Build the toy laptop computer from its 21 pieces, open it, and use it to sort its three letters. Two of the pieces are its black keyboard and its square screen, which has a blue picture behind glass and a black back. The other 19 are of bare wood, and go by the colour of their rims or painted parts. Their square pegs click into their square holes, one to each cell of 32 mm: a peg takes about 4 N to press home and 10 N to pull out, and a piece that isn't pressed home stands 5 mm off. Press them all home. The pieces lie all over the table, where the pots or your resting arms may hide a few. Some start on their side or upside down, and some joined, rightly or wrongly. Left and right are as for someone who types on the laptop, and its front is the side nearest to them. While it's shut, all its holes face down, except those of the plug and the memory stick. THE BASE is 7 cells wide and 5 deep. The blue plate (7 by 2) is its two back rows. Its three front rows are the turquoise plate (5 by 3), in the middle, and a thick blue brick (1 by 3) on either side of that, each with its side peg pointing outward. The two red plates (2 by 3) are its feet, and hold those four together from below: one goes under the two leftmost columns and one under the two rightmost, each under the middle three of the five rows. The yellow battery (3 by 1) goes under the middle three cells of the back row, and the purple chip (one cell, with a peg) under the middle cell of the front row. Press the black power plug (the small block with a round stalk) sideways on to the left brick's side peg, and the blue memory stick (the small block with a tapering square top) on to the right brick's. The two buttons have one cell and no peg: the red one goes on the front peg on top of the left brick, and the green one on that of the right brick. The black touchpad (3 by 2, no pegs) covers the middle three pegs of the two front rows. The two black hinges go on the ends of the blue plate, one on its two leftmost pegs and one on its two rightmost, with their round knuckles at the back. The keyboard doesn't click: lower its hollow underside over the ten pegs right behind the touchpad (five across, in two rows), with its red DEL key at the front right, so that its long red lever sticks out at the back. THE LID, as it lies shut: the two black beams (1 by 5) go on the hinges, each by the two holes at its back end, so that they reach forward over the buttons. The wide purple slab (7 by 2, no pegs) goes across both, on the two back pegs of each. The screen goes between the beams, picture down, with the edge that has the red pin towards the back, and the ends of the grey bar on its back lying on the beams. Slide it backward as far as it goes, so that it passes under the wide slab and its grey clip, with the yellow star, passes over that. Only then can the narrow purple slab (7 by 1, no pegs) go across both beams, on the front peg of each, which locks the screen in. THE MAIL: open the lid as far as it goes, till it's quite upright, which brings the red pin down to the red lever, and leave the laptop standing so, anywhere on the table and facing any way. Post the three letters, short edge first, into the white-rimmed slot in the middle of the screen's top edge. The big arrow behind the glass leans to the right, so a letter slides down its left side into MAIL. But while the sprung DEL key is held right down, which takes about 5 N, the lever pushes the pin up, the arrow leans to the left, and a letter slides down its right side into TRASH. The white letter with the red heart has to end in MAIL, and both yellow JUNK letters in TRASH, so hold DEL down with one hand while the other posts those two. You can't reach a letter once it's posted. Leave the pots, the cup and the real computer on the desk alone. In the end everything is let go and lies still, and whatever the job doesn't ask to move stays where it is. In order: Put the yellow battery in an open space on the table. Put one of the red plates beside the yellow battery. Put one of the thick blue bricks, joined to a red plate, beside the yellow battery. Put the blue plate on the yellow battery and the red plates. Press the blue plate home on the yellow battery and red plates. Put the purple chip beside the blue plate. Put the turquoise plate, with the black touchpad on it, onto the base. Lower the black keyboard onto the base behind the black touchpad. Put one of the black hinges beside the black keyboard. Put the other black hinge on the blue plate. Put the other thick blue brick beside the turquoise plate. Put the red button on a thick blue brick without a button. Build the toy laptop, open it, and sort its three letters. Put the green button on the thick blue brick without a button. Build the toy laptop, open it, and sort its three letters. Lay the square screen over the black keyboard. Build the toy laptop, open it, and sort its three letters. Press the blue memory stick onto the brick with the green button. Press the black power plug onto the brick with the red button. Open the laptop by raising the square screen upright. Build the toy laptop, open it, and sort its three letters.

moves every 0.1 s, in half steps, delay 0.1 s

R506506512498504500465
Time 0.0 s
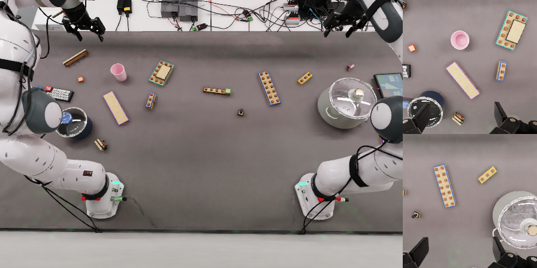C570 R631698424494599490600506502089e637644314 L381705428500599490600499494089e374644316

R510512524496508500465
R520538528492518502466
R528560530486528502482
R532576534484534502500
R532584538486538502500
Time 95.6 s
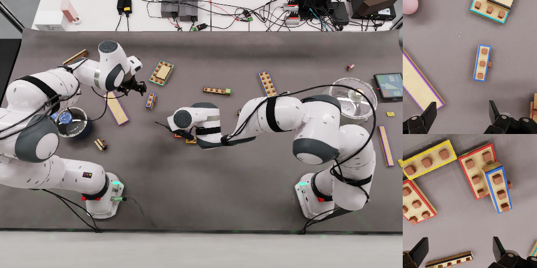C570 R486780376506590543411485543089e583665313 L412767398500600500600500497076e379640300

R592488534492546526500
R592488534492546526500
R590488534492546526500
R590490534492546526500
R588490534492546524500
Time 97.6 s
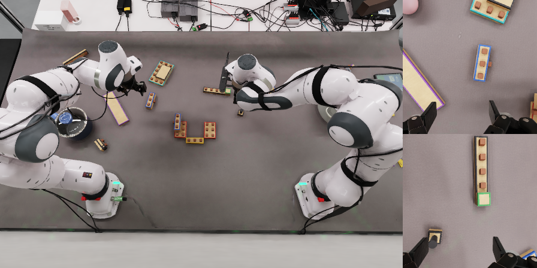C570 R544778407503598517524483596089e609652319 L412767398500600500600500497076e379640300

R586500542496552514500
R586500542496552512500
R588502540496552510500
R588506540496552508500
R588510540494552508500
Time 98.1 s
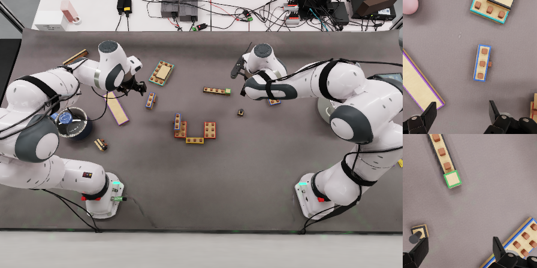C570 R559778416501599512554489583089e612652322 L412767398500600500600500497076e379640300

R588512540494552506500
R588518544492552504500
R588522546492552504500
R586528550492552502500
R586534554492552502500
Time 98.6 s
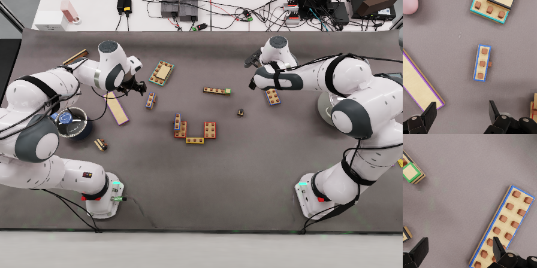C570 R574781422501600506579496562089e614653325 L412767398500600500600500497076e379640300

R582544548492550500500
R576550540492546498500
R564550532492538496500
R550546526494530496500
R540540522496524498500
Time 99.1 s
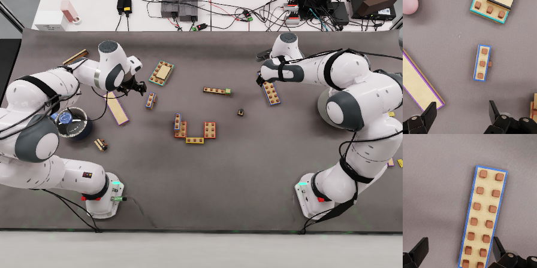C570 R587789427502600500592498539089e614656331 L412767398500600500600500497076e379640300

R534534520496522498500
R532528518498518500500
R528522518498516500500
R526516516500512498500
R522514518502512500500
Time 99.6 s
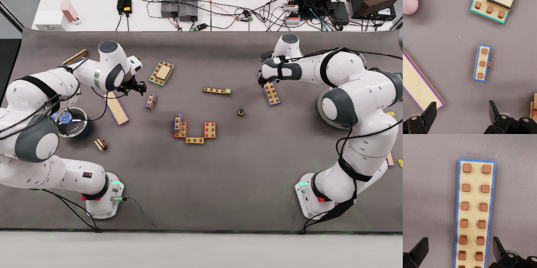C570 R590794428501600497595500530089e614659335 L412767398500600500600500497076e379640300

R520514520502512500500
R518514522504510502500
R516512526506508500500
R514510526506506500500
R510508526508504500500
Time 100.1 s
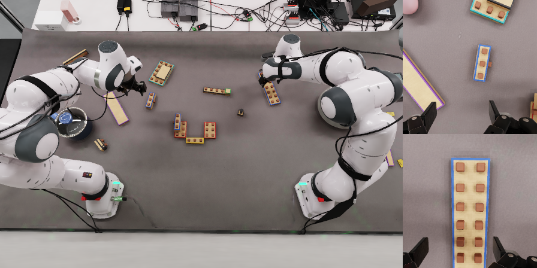C570 R591795428500600496597501526089e614660336 L412767398500600500600500497076e379640300

R510506524506504500500
R512506522506504500500
R512506520506504500500
R512506520506504500500
R512506520506504500500
R512506520506504500500
R512506520506504500500
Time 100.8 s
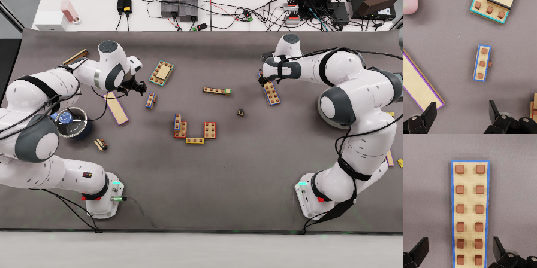C570 R591795429500600497597501525089e614660336 L412767398500600500600500497076e379640300

R512506516
R510504510
R504502506
hold
hold
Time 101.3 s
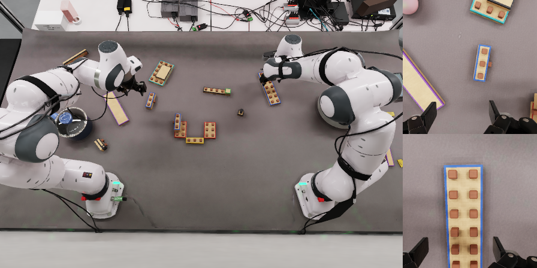C570 R593796431500600499597500524089e614661337 L412767398500600500600500497076e379640300

hold
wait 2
R504518492498498498500 L512482498502504500480
R508536486496498496500 L522464496506508500480
R508546486 L538460478504520500481
R508550490 L552464460500530502500
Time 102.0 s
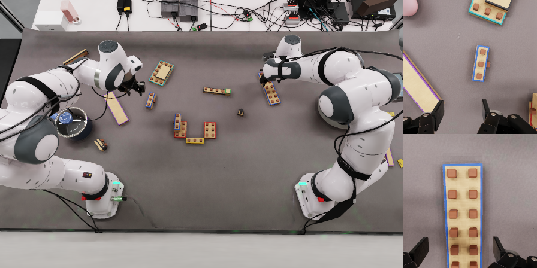C570 R593799430501600498597500524089e613662338 L414765399500600502600500494056e379640298

R504546496 L566478442496538502500
R500538500502498502500 L574490430492544502500
R498524502 L556498444492534502500
R496520502 L558502446492536500500
R494518502 L562504446492540500500
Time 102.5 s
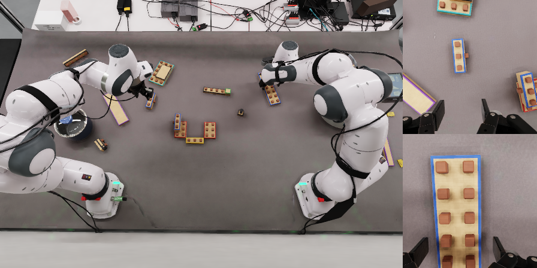C570 R594806430502600499597498523089e611665341 L425762390499600502596502471056e379640293

R494514500 L550504456494532500500
R494512502 L558506450494534500500
R494510504 L566508448494538500500
R494508504 L554506456494532500500
R494504504502496504500 L562510454494536500500
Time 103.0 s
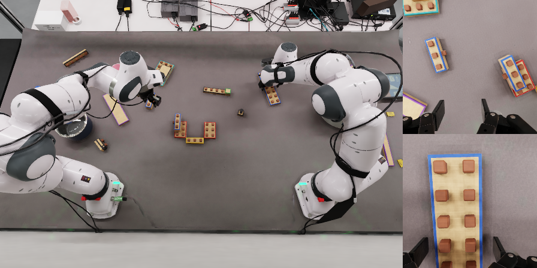C570 R594808431502600499597498523089e611666342 L436764382499600501586502450056e380640292

R494502504502496504500 L568514452494540498500
R494502502502496504500 L558514460494532498500
R496502500500496504500 L566520458494534498500
R496502498 L574526456494538498500
R496502498500494504500 L564526466494532498500
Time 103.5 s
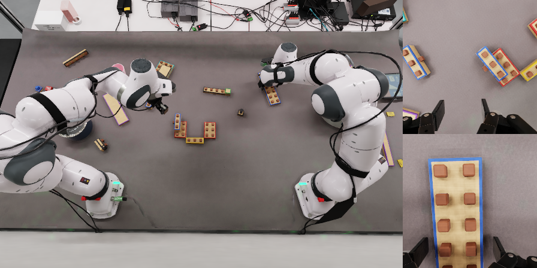C570 R594808431501600500597499522089e611667342 L445765375498600501573502432056e381640292

R496500498500494502500 L574532462492534498500
R496500496500494502500 L580538460492538498500
R496500496500494502500 L570534470492532498500
R496500496500494502500 L578536466492536498500
R496500496500494502500 L584538466492538498500
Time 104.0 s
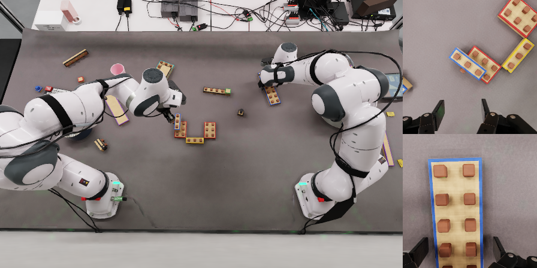C570 R594808432501600500597499522089e611667342 L455769366498600500557501418056e384640294

R498500496500494502500 L576534474492534498500
R498500496500494502500 L582538470492536498500
R498500496 L586544468492538498500
R500500496 L576542474494534500500
R500500496 L578550470494536500500
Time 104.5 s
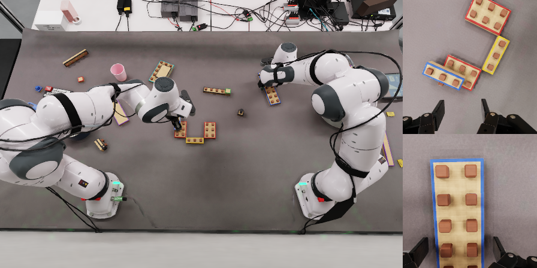C570 R593808432501600500597499523089e611667342 L466774359499600499538499407056e388641298

R500500496 L580556466492538500500
R502500496 L574554470492534500500
R502500496 L572564466490534500500
R500500496 L568570468492532502500
R500500496 L564572468492532502500
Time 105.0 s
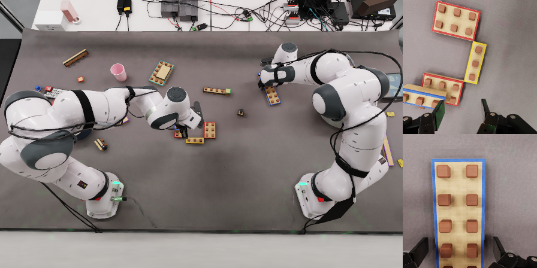C570 R593809432500600500597500525089e611667343 L475782352498600497518498402056e393644305

R500500496 L554556478492522500500
R500500496 L550552484494520500500
R502500496 L544546494496518500500
R502500496 L540544496498518500500
R502498496 L540542496498516498500
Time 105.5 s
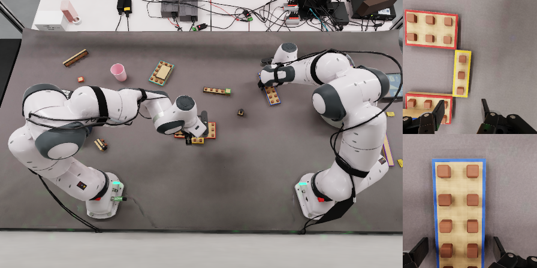C570 R593809432500600500597500525089e611667343 L480790348497600497506497400056e398647312

R500498496 L536538496498512498500
R500498496 L534532502500510498500
R500498496 L534528508502510498500
R502498496 L534526514504508496500
R502498496 L532524512502506498500
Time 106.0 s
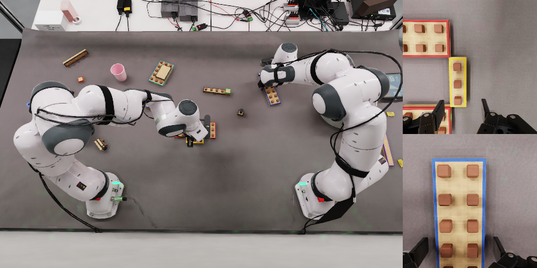C570 R593809432500600500597500525089e611667343 L482793347498600499498499400056e401649315

R502498496 L530522512502502498500
R502498496 L528520512
L528518510
L524518508
L522518506
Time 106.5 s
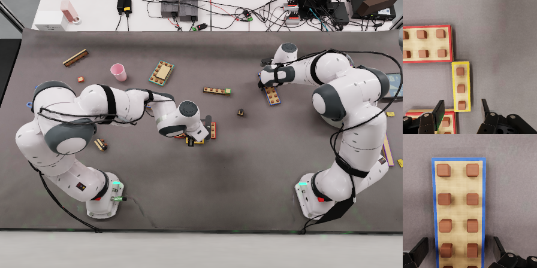C570 R593809431500600500597500525089e611667343 L484794348499600501496501400056e402649315

L522518506
R500496498 L522518506
R500496498 L522518506
R500496498 L522518504
R500496498 L522518504
L520516502
L516514502
L512512504
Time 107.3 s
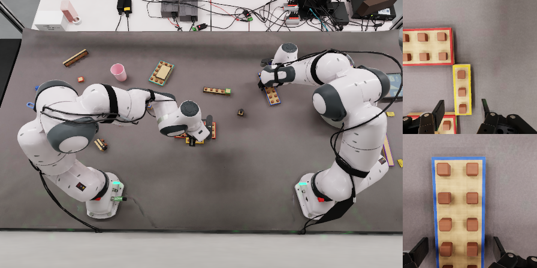C570 R593809431500600500597500525089e612667343 L485794349499600500497500400056e403650317

L512510504
L510510504
L512510502
L512510502
L512510502
L512510502
L510510502
L510510502
L508508502
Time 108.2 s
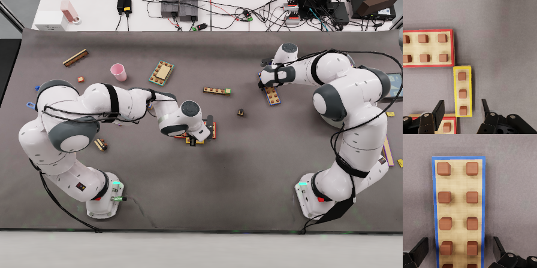C570 R593808431500600500597500525089e612666342 L486795349499600500497500400056e403651317

L504506502
L502504500
hold
hold
hold
R500500502500500500460 L500516496
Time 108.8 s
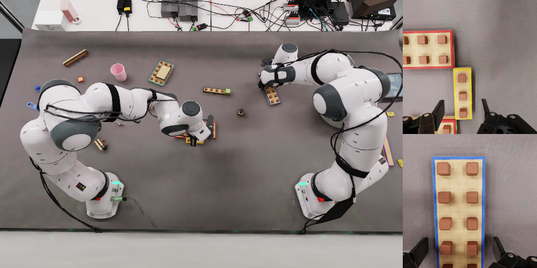C570 R593808431500600500597500525089e612666342 L486796349499600500497500400056e404651318

R500500502500500500460 L498530492498500502500
R500500502500500500460 L498530492
R500500502500500500460 L500534494
R500500502500500500460 L504532500
R500500502500500500460 L506530502
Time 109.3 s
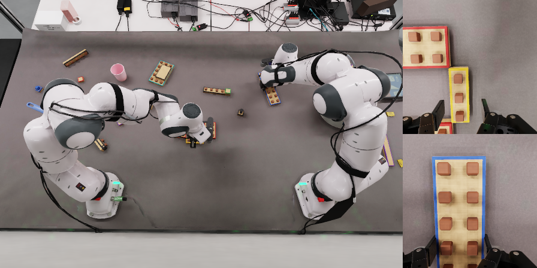C570 R593808431500600500597500525064e612666342 L485800348498600499497499400056e406653320

R500500502500500500460 L506528502
L506522502
L506520502
L506518504
L506514504
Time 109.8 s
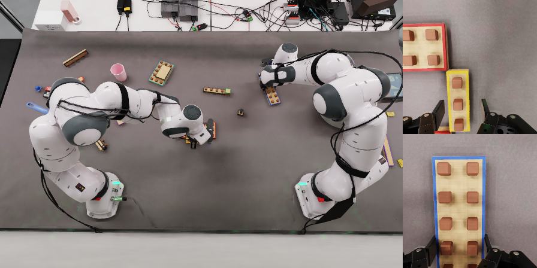C570 R593808431500600500597500525064e612666342 L486805348498600499497499400056e408655323

L506512504
L508510504502500496500
L508506504
L506504504
L502502502
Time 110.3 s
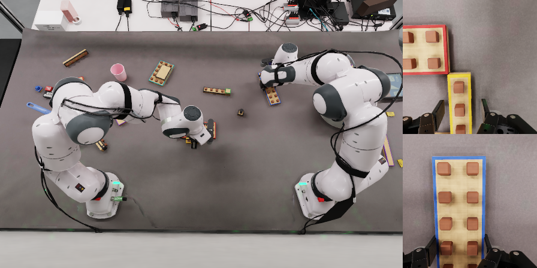C570 R593808431500600500597500525064e612666342 L487807349499600500497500400056e409657324

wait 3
L502500502
hold
L500500502500498500460
L500500502500498500460
L500500502500500500460
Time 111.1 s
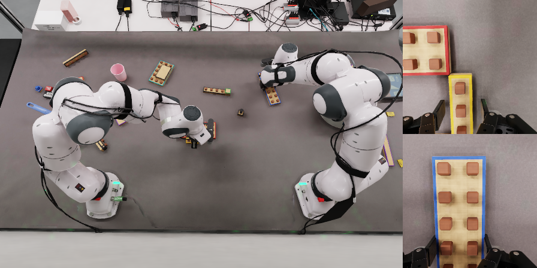C570 R593808431500600500597500525064e612666342 L487807349499600500498500400036e409657324

L502500500500500500464
L502500500500500500469
L502500500500500500469
L502500500500500500469
hold
hold
hold
hold
hold
hold
hold
hold
hold
hold
hold
hold
hold
hold
hold
hold
hold
hold
L498500500
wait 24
L496500500
L496500500
L496500500
L496500500
L496500498
L496500498
L496500498
L496500498
L496500498
L496500498
L496500498
L496500498
L496500498
L496500498
L496500498
L498494498
L500488498
L500488498
L500488498
L500488498
L500488498
L500488498
L502488498
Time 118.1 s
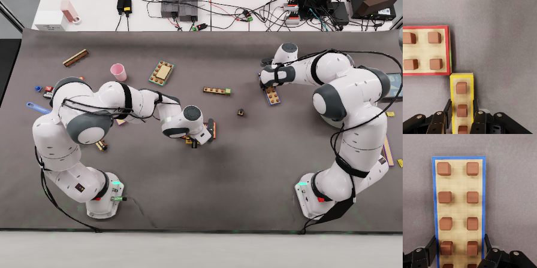C570 R593809431500600500597500525064e612666342 L486807349499600500498500400031e409657324

L504490500
L506490500
L506494500
L504496500
L504498500
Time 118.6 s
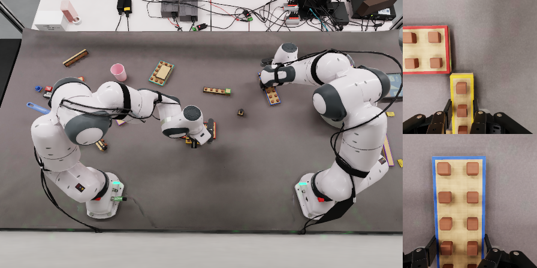C570 R593809431500600500597500525064e612666342 L486805349499600500497500400031e409656323

L504498500
L504498500
L506498500
L506498500
L506498500
L504498500
L504500500
L504500500
L504500500500500498519
L504500500500500498519
L504500500500500498519
L504500500500500498511
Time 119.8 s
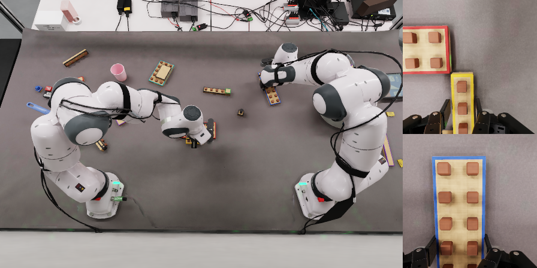C570 R593809431500600500597500525064e612666342 L487805349499600500497500400051e408656323

hold
hold
hold
hold
hold
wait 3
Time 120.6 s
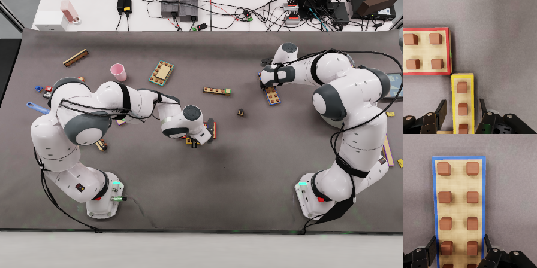C570 R593809431500600500597500525064e612666342 L487805349500600500498500400050e408655323

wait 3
R494468506502500502490 L506470510504500498500
R488436514506500504490 L512438520508500494500
R482408504506498506490 L504404526512500494500
R478390488504496504490 L494380528512500496500
R472398462500492502490 L464382526510498502500
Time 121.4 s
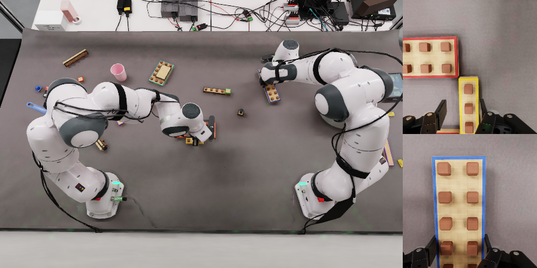C570 R591800434498600502597502525064e613663339 L490796352504600504498504400050e405652318

R464416442498486500490 L440392524508498506500
R464438430498484496490 L432412522506498508500
R456458424500480494490 L422428524502498508500
R450468422500476492490 L418440528500498508500
R446472424500474492490 L418446532498498506500
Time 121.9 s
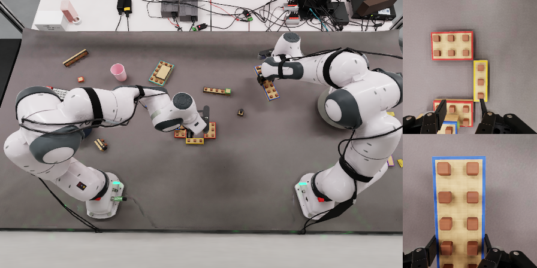C570 R582788426496600500594504534064e614656331 L481779357503600507499507400050e394644307

R440472424500472492490 L416450538498498506500
R436472426502472494490 L416452540498498506500
R436472430504472494490 L416454542498498506500
R436474430504470494490 L416458544
R436476430504470494490 L414460546496498504500
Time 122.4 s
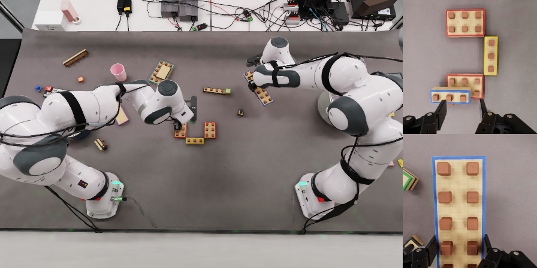C570 R568784415497600499587503549064e613653326 L467772365502600506500506400050e387641299

R438478432504470494490 L416462546
R436480432504470496490 L414464548
R436482434504470496490 L414466548496500502500
R436482434504470496490 L416468546
R436484436504470494490 L414472548494500504500
